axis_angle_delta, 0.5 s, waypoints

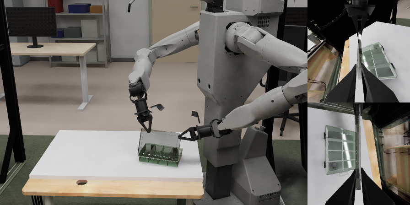R 534 199 160, -9 57 -82, 52 73 45, 12. L 407 295 147, 87 -40 -28, -48 -76 -44, 12. Camera 1061 1694 881, -33 -88 -34, -94 35 0

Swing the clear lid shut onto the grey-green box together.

right position: -2.7 -4.3 -4.0; rotation: 0.85 -0.53 0.01 22.9; gripper: 0.7
left position: -2.7 -4.3 -3.0; rotation: 0.79 -0.57 -0.21 22.9; gripper: 0.9
